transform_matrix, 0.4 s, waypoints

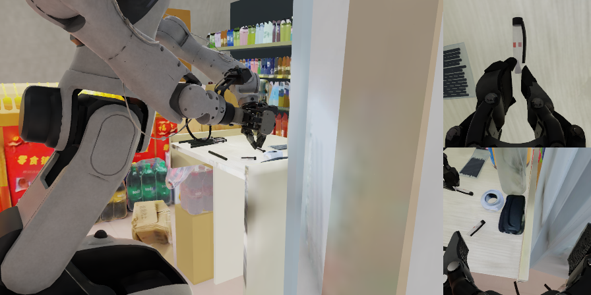R 251 -254 133, 95 12 -28, 14 -99 3, 121. L 414 -46 14, -10 -48 -87, -97 23 -1, 5. Camera -322 -981 265, 52 83 -21, 85 -53 0
right matrix: 0.277 0.136 0.951 0.251 0.068 -0.990 0.122 -0.254 0.958 0.031 -0.283 0.133; gripper: 0.121
left matrix: -0.207 -0.973 -0.105 0.414 -0.846 0.231 -0.480 -0.046 0.491 -0.011 -0.871 0.014; gripper: 0.005

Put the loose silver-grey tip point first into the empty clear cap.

right matrix: 0.483 0.053 0.874 0.291 0.044 -0.998 0.036 -0.209 0.875 0.021 -0.484 0.113; gripper: 0.091
left matrix: -0.205 -0.973 -0.105 0.415 -0.846 0.230 -0.481 -0.044 0.493 -0.010 -0.870 0.022; gripper: 0.017
